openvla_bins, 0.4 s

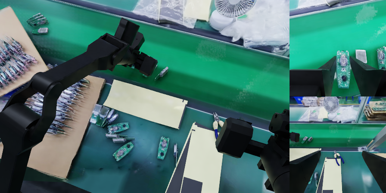R 235 64 387, 24 -39 89, 95 28 -14, 86. L -25 -146 747, 33 -14 93, 84 49 -22, 25. Camera 654, 0 -41 -91

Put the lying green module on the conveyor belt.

128 128 128 128 128 128 255 130 134 148 127 128 128 124
